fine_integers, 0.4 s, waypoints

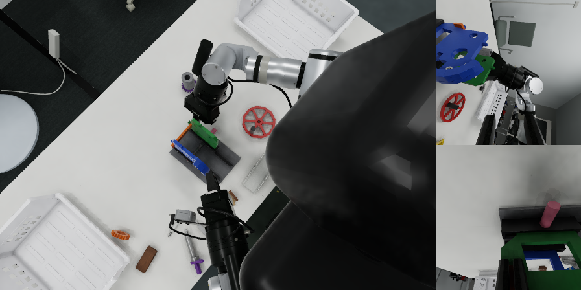R 393 -53 91, -1 50 -87, -100 -2 0, 7. L 202 67 289, 78 -56 -28, 30 -5 95, 33. Camera 170 86 932, 13 -14 -98, -75 -66 0
39326,-5296,9079,-19479,19102,5218,652,20204,6736,28912,16210,9740,5708,3289

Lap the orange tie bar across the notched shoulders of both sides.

39327,-5200,8534,-19494,19086,5244,0,20217,6724,28900,16219,9729,5713,3292
